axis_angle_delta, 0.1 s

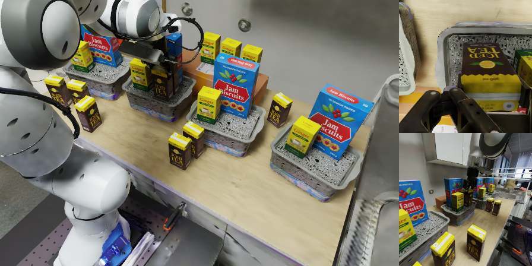R 479 133 200, 16 1 -99, -8 100 0, 61. Camera -161 -398 790, 59 34 -73, 52 -85 2

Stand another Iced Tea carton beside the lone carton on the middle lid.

position: 0.1 -0.2 0.0; rotation: -0.05 0.91 -0.42 0.1; gripper: 2.8
